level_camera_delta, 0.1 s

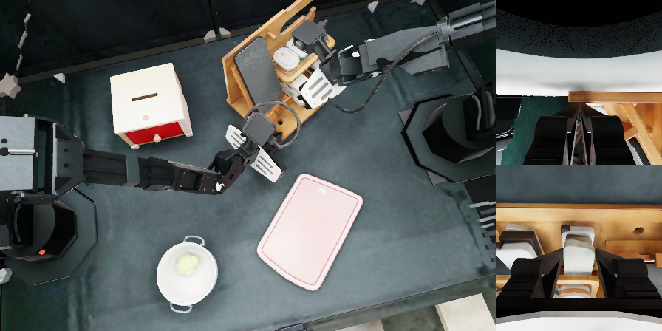R 114 601 379, -31 90 31, -72 0 -69, 38. L 41 642 286, 65 42 64, -70 1 71, 0. Camera 665, -4 95 32, 100 5 0

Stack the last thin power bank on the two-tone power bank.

R493499508500501501490 L489524499497499506500
